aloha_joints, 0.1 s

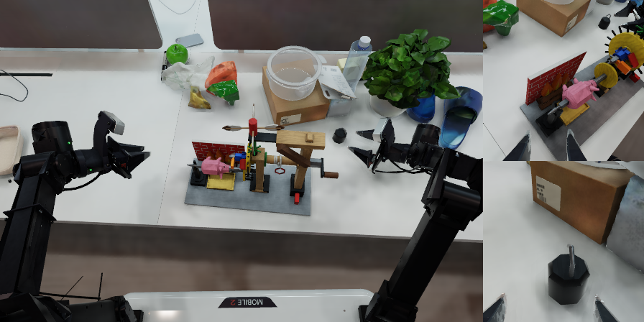R joints -24 132 82 -11 -72 -64, 484 -336 45, 52 81 -27, 85 -53 3, 58. L joints 13 81 71 -46 54 35, 352 236 244, 49 -71 -51, -70 -66 26, 25. Camera -20 -14 863, 48 3 -88, -2 -100 -4
[0.228, 1.420, 1.241, -0.809, 0.945, 0.604, 0.28, -0.413, 2.308, 1.430, -0.190, -1.261, -1.109, 0.67]

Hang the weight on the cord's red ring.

[0.228, 1.420, 1.241, -0.809, 0.945, 0.604, 0.30, -0.414, 2.339, 1.462, -0.170, -1.266, -1.071, 0.68]
